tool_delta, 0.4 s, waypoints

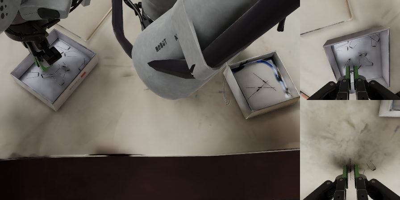R 21 676 339, -1 100 0, 41 0 -91, 15. L -217 657 349, -1 100 -7, 69 -4 -72, 9. Camera 689, -2 93 38, 100 2 0

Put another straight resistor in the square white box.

R500499501500500500499 L500501500500500500491
